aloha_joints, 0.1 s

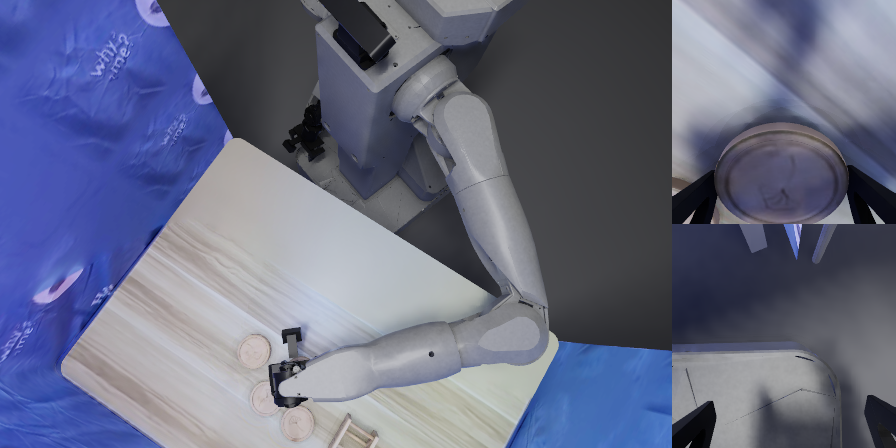R joints 53 -8 7 119 -13 -42 -13, 156 -195 -403, 38 1 -93, 0 -100 -1, 89. L joints 89 68 -92 -93 -1 -5 88, 591 406 24, -1 1 -100, -86 51 1, 78. Torso joints -590. Base. Camera 451 367 1091, -14 -17 -97, -78 63 0
[1.562, 1.182, -1.609, -1.628, -0.020, -0.088, 1.530, 0.87, 0.921, -0.141, 0.121, 2.070, -0.228, -0.730, -0.230, 0.99, -0.590, 0.000, 0.000, 0.000]

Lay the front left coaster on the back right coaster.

[1.578, 1.173, -1.572, -1.626, -0.006, -0.082, 1.578, 0.80, 0.921, -0.141, 0.121, 2.070, -0.228, -0.730, -0.230, 0.99, -0.590, 0.000, 0.000, 0.000]
